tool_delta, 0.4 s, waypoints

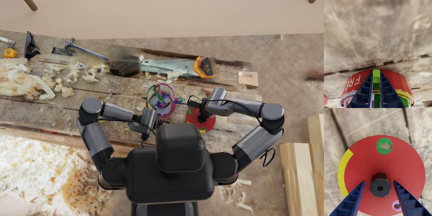R 245 1227 333, -9 100 -1, 41 5 91, 57. L -37 1236 316, 10 97 24, -93 0 37, 12. Camera 1271, 1 95 30, 100 -1 0

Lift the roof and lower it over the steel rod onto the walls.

R499501500507517474501 L500500500500500500488
